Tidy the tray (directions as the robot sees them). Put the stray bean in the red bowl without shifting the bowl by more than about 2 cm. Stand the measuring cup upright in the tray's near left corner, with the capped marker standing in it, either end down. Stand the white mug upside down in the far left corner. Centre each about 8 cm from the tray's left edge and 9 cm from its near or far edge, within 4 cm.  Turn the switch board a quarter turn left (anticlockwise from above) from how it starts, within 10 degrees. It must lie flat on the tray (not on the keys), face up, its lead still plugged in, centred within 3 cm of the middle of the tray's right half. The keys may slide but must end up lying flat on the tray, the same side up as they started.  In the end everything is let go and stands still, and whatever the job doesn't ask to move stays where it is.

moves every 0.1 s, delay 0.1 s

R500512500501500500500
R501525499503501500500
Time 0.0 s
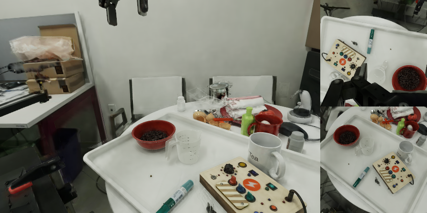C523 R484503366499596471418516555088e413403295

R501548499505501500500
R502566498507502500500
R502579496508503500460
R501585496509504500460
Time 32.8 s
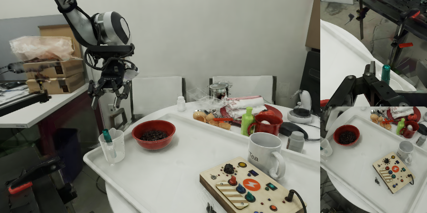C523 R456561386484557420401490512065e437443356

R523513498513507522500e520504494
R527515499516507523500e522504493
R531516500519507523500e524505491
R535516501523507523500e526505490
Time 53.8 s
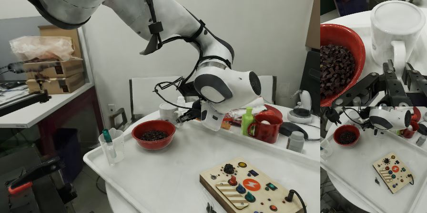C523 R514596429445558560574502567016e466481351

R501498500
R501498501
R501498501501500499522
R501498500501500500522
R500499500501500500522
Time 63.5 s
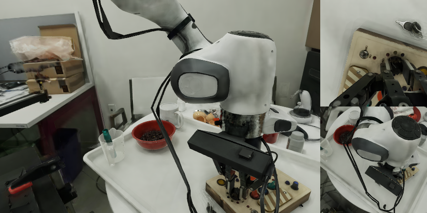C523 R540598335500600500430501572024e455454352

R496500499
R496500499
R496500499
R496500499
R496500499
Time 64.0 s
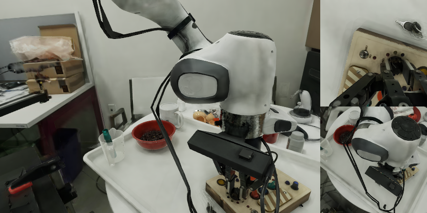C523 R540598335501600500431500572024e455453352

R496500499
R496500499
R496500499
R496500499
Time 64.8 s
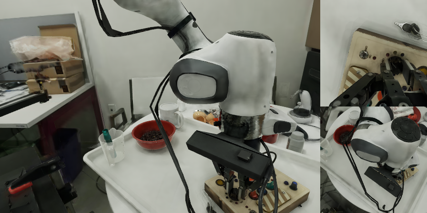C523 R539598335500600501431500572024e456453351

hold
hold
R499499500499501500522
R499499500499501500522
R499499500499501500522
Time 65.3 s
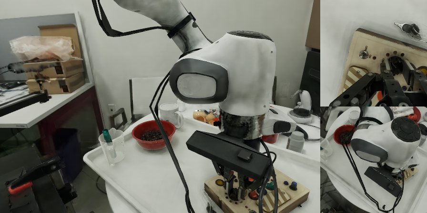C523 R538599334500600500430499572032e456453351

R502498501500501499514
R505486503
R506475502
R506456505500501499540
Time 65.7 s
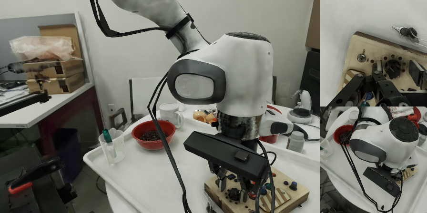C523 R538598334500600500430500572046e454451351

R503441509501501500540
R501432514501501500539
R499428517502502500529
R497438515502502500519
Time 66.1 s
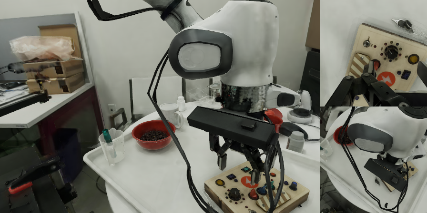C523 R540581337500600498430501571078e448443350

R496448513502502500509
R497467508
R499481504
R500491501
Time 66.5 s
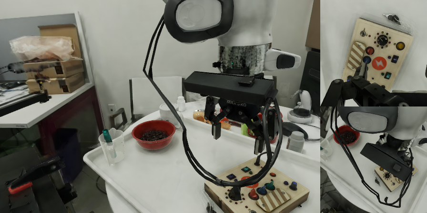C523 R538569340500600500430500572088e443436348

R502495500
R503495501
R504494502
R503495503
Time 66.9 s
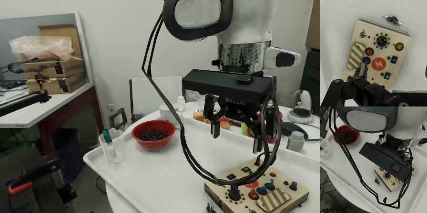C523 R538569339500600499431500572088e442435347

R503496503
R502498503
R501499502
hold
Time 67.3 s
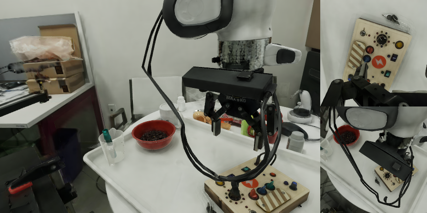C523 R539568340500600500431500572088e442434347

hold
hold
hold
hold
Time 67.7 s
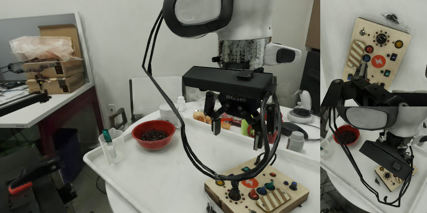C523 R539568340500600500431500572088e442434347

hold
hold
hold
hold
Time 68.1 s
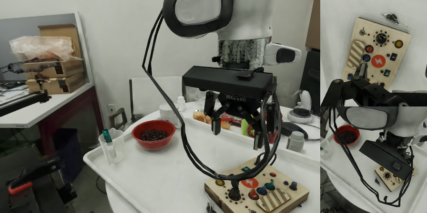C523 R539568340500600500431500572088e442434347

hold
hold
hold
hold
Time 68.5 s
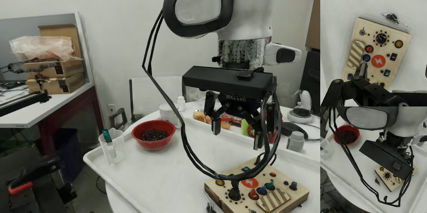C523 R539568340500600500431500572088e442434347

done
